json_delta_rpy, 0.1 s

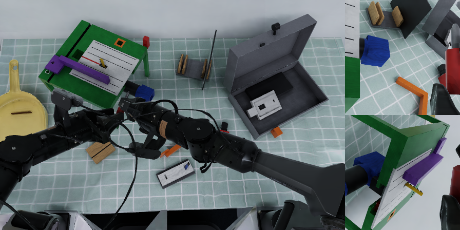R 266 88 247, 54 71 -46, -9 59 81, 16. L 241 118 240, 55 -70 -46, -50 -71 49, 31. Camera 0 2 847, 37 -3 -93, -1 -100 3

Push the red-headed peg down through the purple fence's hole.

{"right": {"grip": 0.00}, "left": {"position": {"x": 2.2, "y": -2.9, "z": -1.4}, "rotation": {"roll": 0.0, "pitch": -0.1, "yaw": -0.1}, "grip": 0.30}}
